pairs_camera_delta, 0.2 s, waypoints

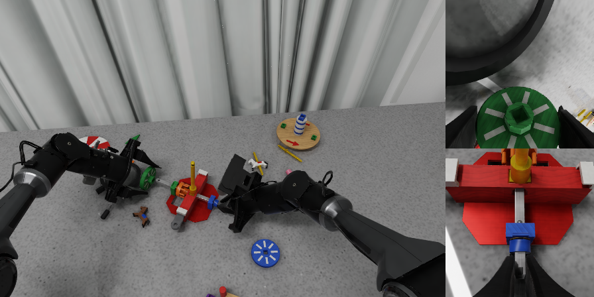R 5 130 723, -63 28 72, 37 -71 60, 8. L -181 70 758, 59 31 75, 36 -93 11, 60. Camera 654, 0 -66 -75

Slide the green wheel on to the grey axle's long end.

R: position x=+0 y=+0 z=+0 grip=-8 | L: position x=+11 y=+1 z=-1 rotation rx=+0.6 ry=-0.4 rz=-0.5 grip=-41
